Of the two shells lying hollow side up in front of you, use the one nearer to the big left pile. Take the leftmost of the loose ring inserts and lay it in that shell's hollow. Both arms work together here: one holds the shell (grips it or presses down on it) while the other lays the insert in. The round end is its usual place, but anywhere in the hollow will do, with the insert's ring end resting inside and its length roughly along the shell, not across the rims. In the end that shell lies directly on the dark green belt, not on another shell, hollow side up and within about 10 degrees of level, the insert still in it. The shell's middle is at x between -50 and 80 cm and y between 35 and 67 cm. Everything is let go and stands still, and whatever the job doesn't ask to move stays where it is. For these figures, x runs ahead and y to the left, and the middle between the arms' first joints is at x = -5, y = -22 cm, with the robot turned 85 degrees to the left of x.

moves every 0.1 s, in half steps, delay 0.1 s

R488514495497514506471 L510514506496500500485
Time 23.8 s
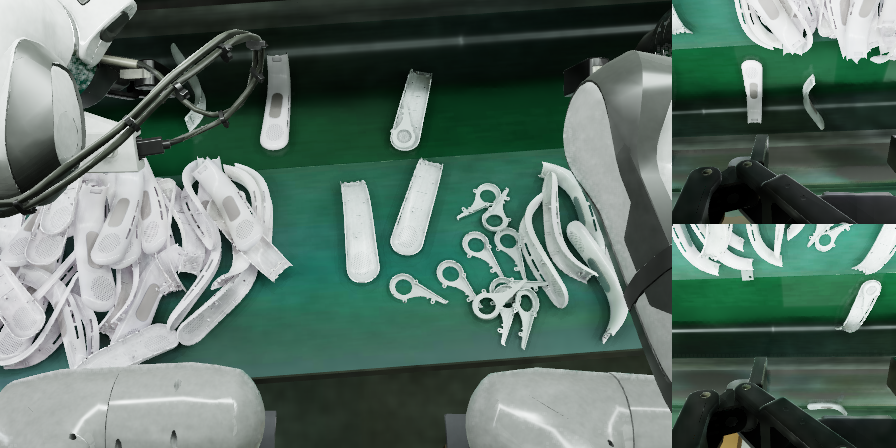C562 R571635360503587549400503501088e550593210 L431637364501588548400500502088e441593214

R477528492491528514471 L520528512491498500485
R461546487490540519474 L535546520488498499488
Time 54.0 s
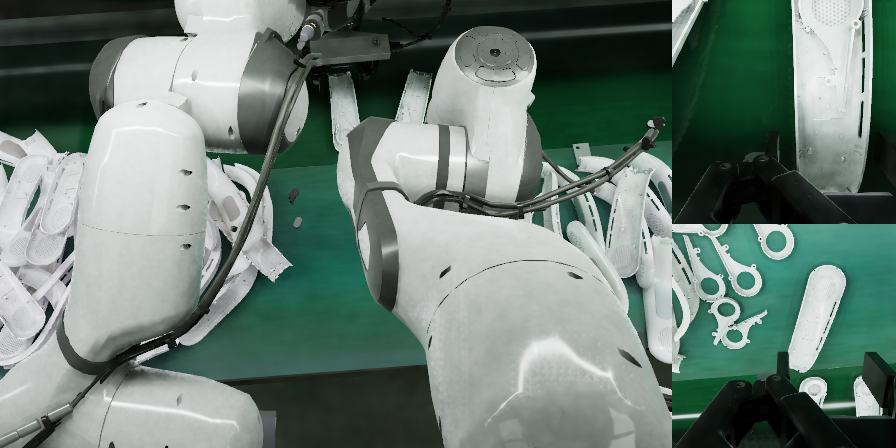C562 R528685361501598522400499506059e527578237 L494733445501599489400500491073e458618348

L498436492
L498412488
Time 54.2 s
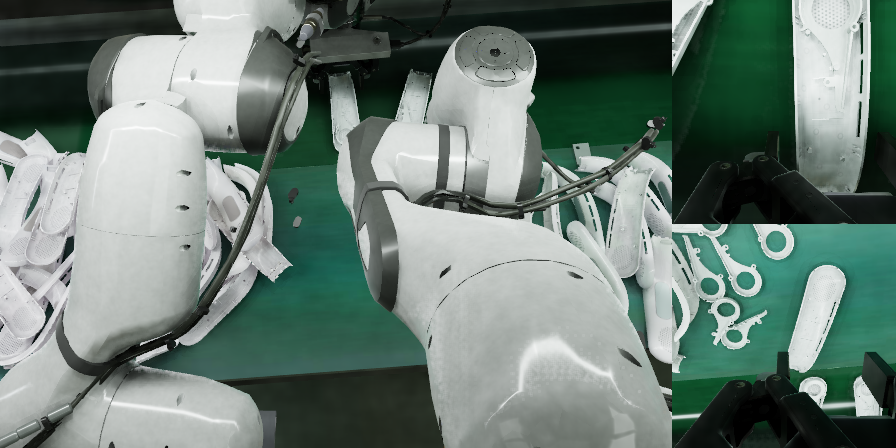C562 R528685361501598522400499506059e527578237 L494731445501599489400500491073e458617348

L498396479
L498390471
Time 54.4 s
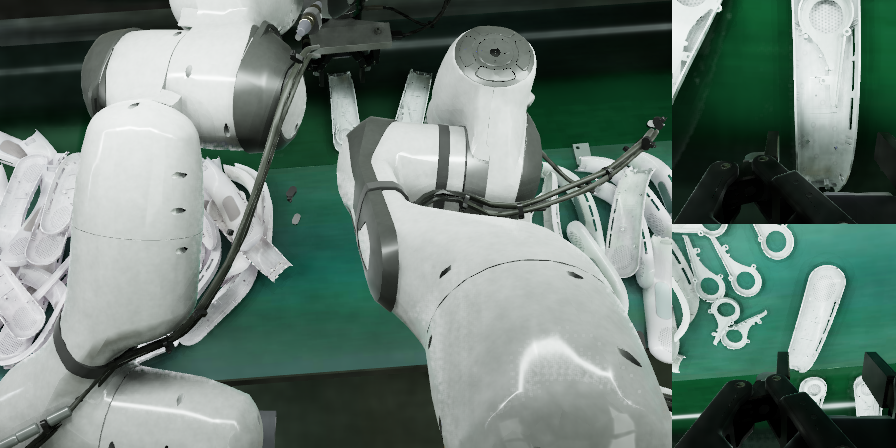C562 R528685361501598522400499506059e527578237 L494725445501599489400500491073e458613346

L500396457
L499402448
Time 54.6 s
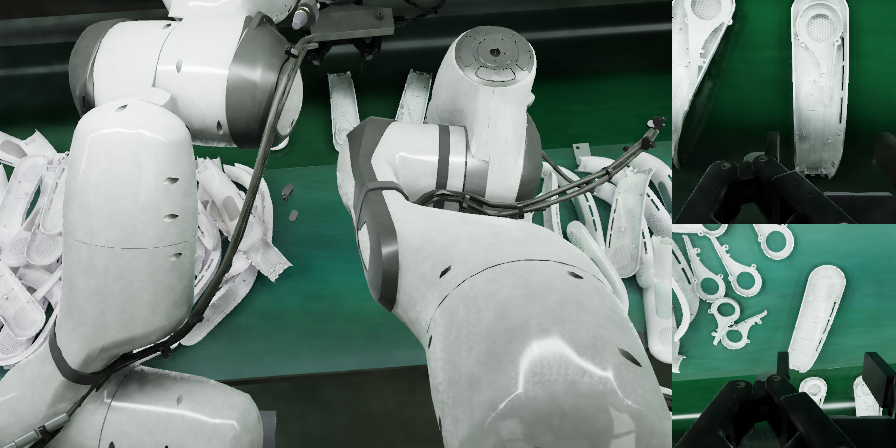C562 R528685361501598522400499506059e527578237 L495718444501599489400500491073e457609344

L497436456
L495466469
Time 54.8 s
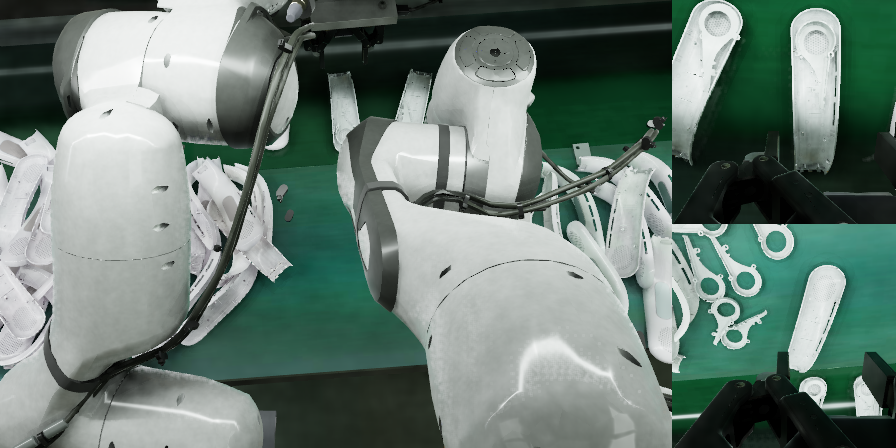C562 R528685361501598522400499506059e527578237 L495709440501599489400500491073e457602340

L493492483
L496506493
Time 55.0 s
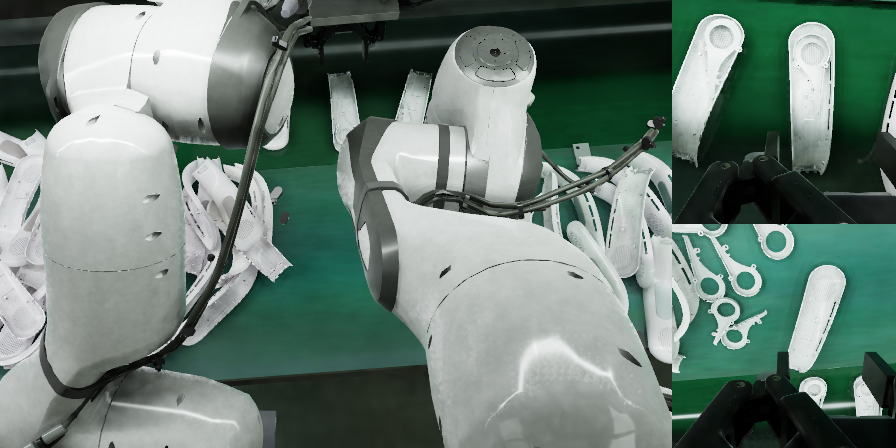C562 R528685361501598522400499506059e527578237 L495705438500599489400499491073e456599338

L497510499
L498508505
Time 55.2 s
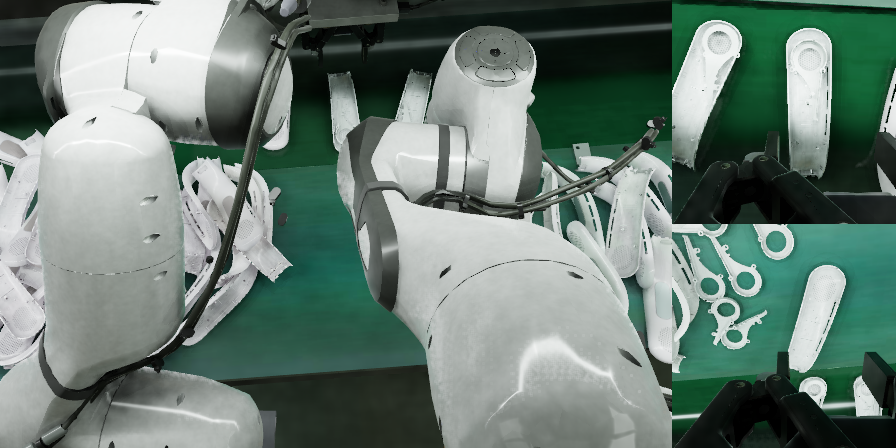C562 R528685361501598522400499506059e527578237 L495705436500599488400499491073e456598337

L500504509
L503502510
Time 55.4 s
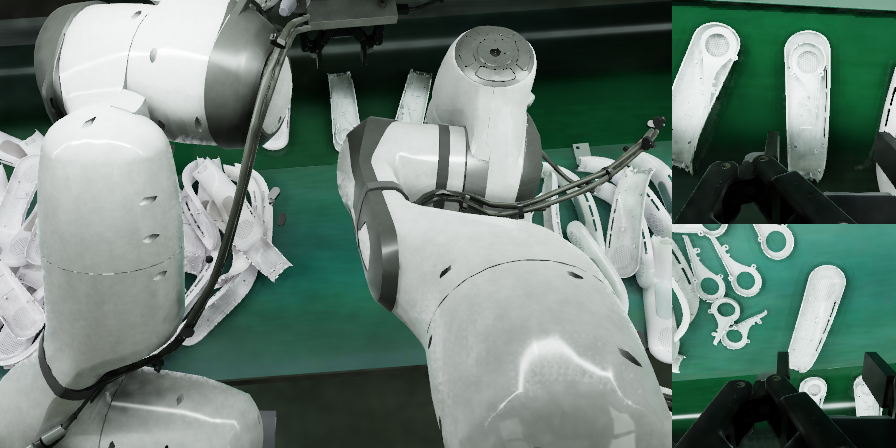C562 R528685361501598522400499506059e527578237 L494706436500599488400499491073e456598337

L503502510
L504502507
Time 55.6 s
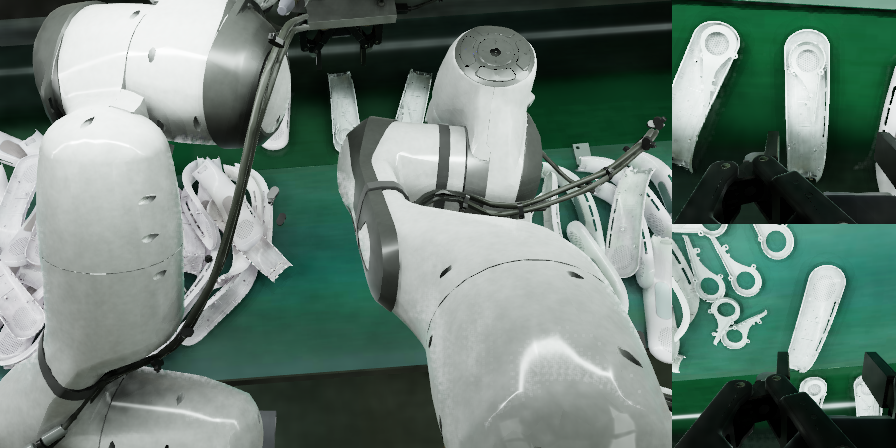C562 R528685361501598522400499506059e527578237 L494706436500599488400499490073e456598338

L503502505
L502502504
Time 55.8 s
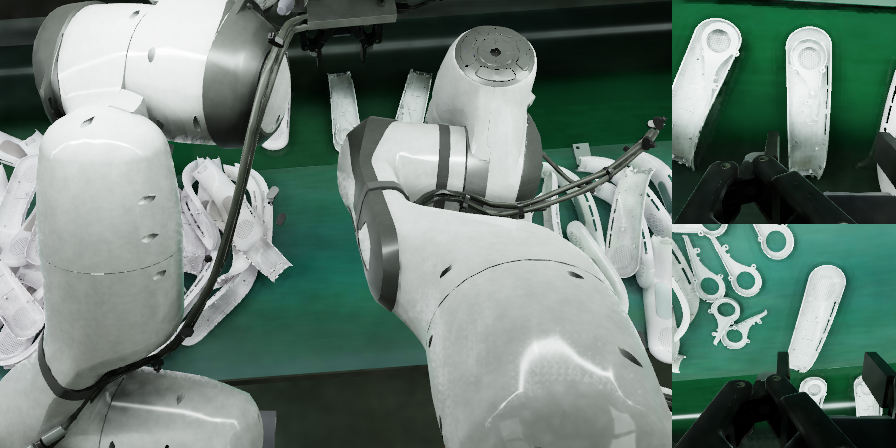C562 R528685361501598522400499506059e527578237 L494706437501599489400500490073e456598338

hold
hold
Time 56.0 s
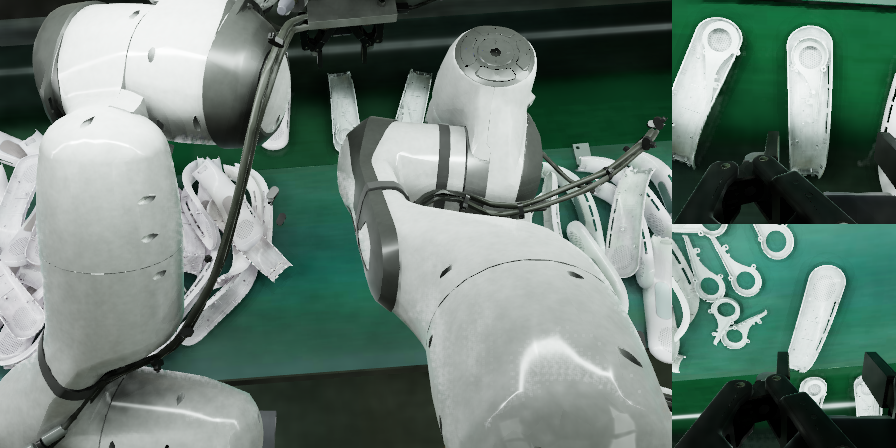C562 R528685361501598522400499506059e527578237 L494706437501599489400500490073e456598338

hold
hold
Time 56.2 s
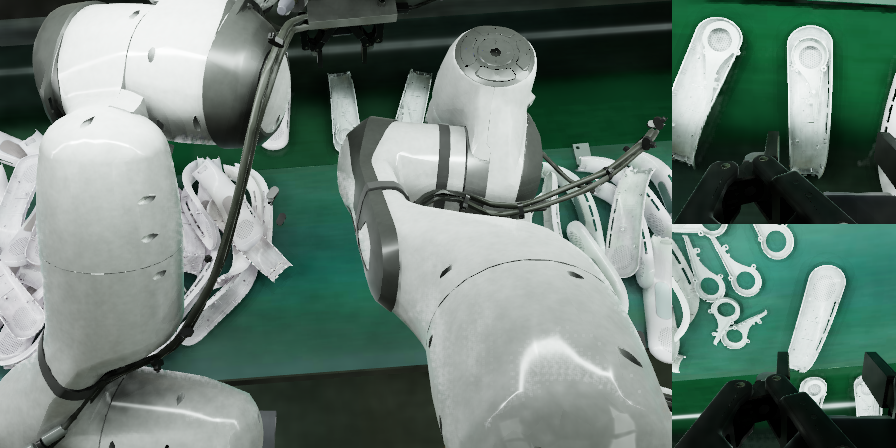C562 R528685361501598522400499506059e527578237 L494706437501599489400500490073e456598338

hold
hold
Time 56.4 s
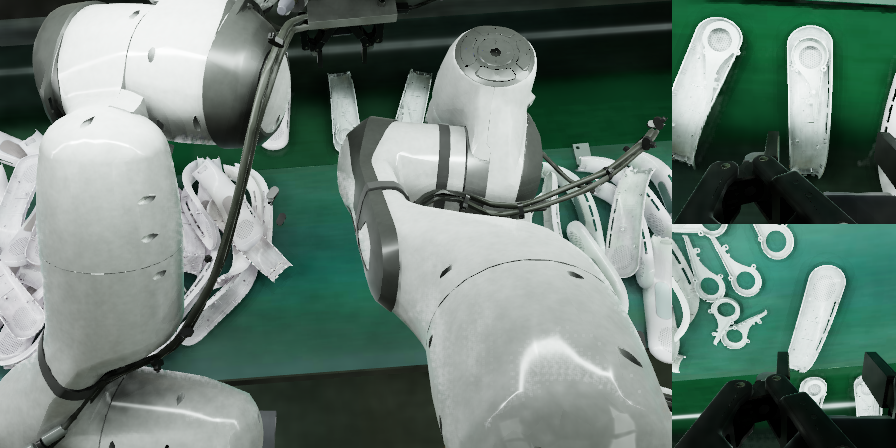C562 R528685361501598522400499506059e527578237 L494706437501599489400500490073e456598338

hold
hold
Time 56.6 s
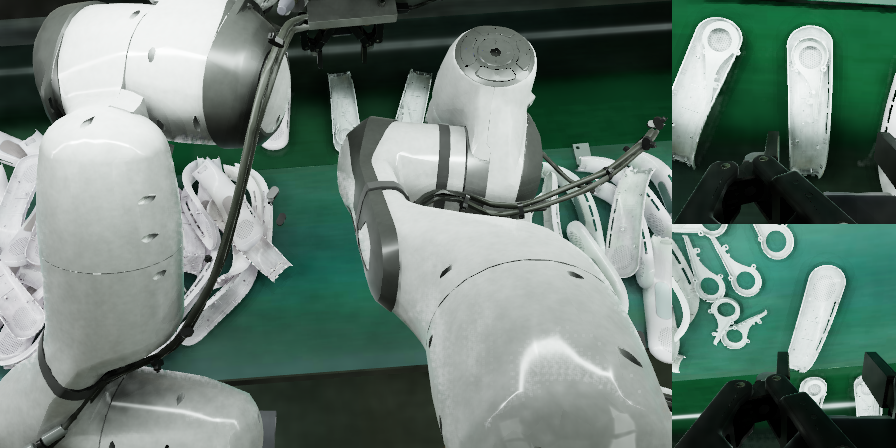C562 R528685361501598522400499506059e527578237 L494706437501599489400500490073e456598338

hold
hold
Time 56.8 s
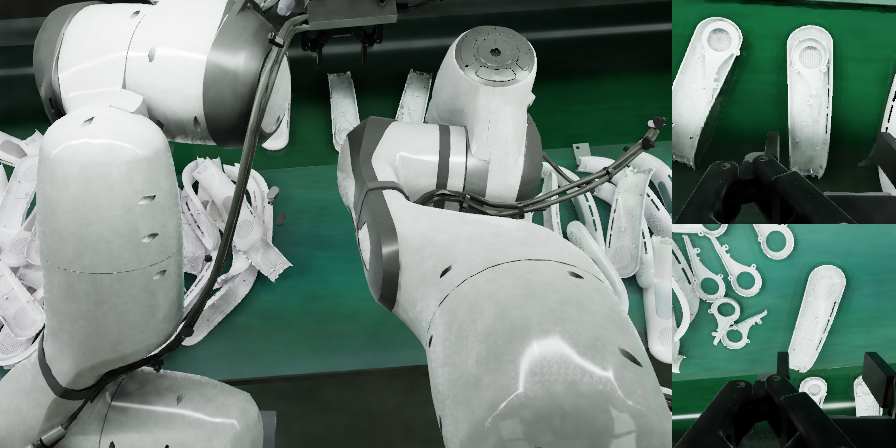C562 R528685361501598522400499506059e527578237 L494706437501599489400500490073e456598338

hold
hold
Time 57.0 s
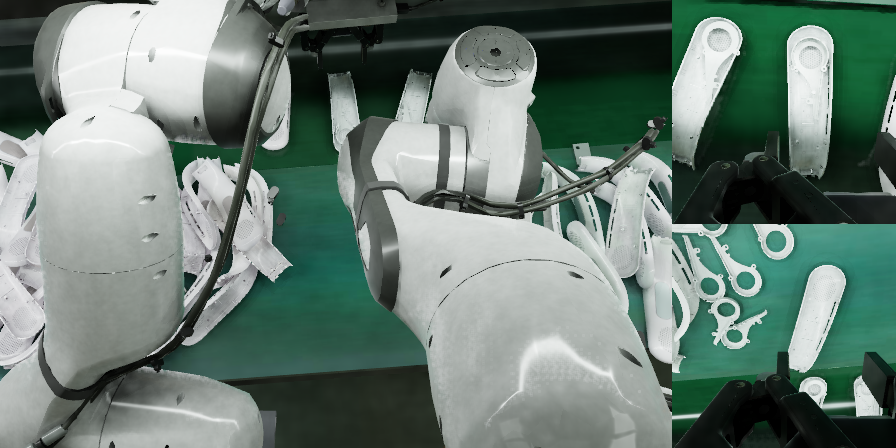C562 R528685361501598522400499506059e527578237 L494706437501599489400500490073e456598338

done
